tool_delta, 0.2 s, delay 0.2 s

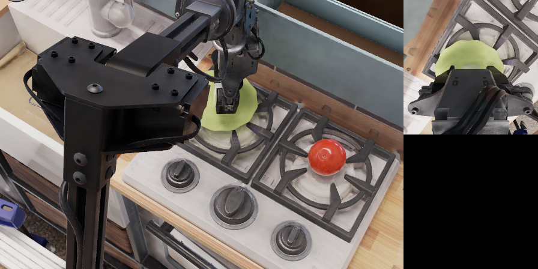R 30 555 419, 0 100 -3, 4 -3 -100, 44. Camera 600, 0 84 54, 100 0 0

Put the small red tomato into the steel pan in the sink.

R500495475500500500502
